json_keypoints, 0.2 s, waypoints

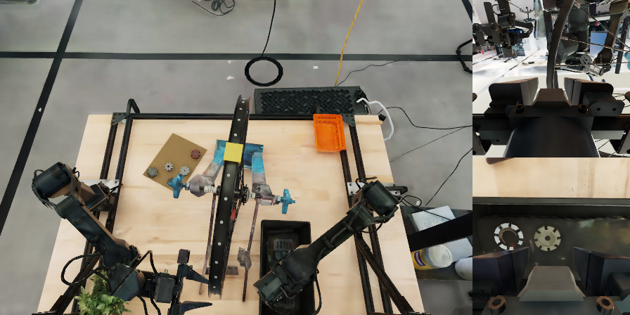R -237 -144 64, -1 2 -100, 100 -5 -2, 50. L -292 56 270, -13 -99 -1, 99 -13 9, 38. Camera -290 -5 1033, 42 0 -91, 0 -100 1
{"right": {"points": [-234.8, -146.7, 183.5, -271.4, -142.8, 64.1, -201.7, -145.9, 63.0]}, "left": {"points": [-276.1, 174.5, 271.6, -263.2, 51.8, 273.0, -320.1, 59.3, 267.6]}}

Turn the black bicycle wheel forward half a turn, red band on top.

{"right": {"points": [-199.8, -171.4, 226.9, -244.5, -154.2, 111.5, -175.3, -158.8, 105.0]}, "left": {"points": [-277.4, 157.9, 271.8, -279.8, 37.1, 271.8, -307.5, 41.0, 269.1]}}
